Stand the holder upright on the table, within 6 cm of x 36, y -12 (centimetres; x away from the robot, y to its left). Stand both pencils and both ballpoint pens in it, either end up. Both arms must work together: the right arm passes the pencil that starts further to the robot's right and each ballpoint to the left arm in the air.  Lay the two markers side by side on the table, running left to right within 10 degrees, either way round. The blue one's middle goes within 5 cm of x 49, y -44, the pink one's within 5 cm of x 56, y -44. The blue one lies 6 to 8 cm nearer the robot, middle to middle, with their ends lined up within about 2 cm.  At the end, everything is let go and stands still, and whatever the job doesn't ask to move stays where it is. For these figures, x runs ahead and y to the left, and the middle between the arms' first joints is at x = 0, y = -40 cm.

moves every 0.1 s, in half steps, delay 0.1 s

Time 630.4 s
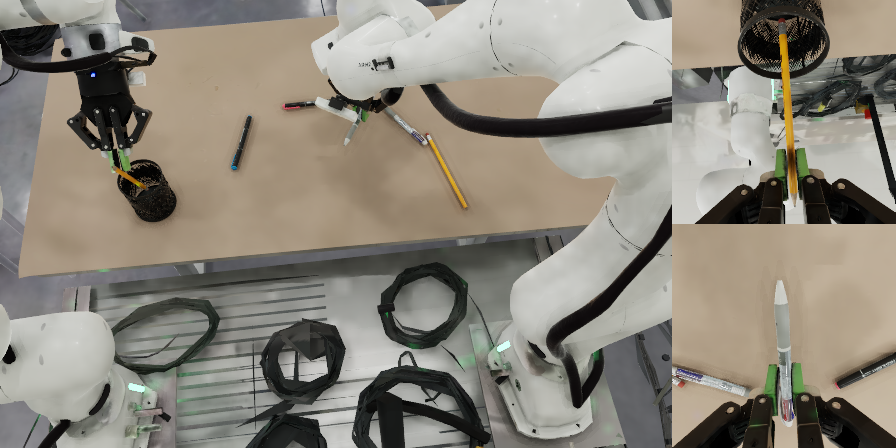C563 R508737428500600500409500542010e575620344 L407704374508569428599500511006e389617314

L499542506
L499536504
L499532504
L502518502500500500519
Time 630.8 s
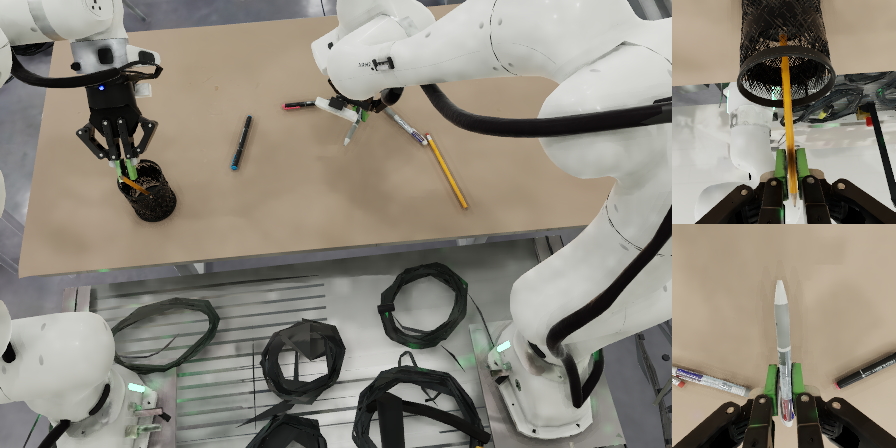C563 R508737428500600500409500542010e575620344 L407712375508569428599500511006e388617317

L500508502500500500519
L500502502500500500519
L500502500500500500511
R499494494499508504491 L500488514
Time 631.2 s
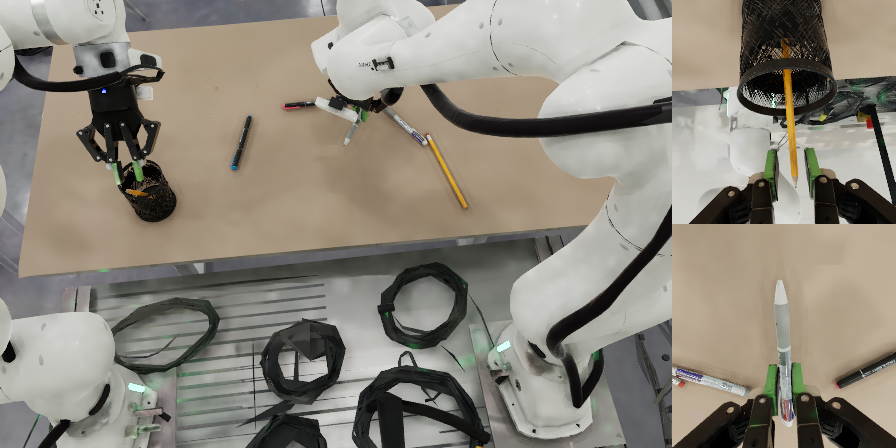C563 R508737428500600500409500542010e575620344 L407714375508569428599500511024e388618318

R498490490497518506491 L498476526
R495486483496524512491 L496454540510504500500
R493484481496528514491 L496446542518508501500
R496490485497518510491 L498458526516506500500
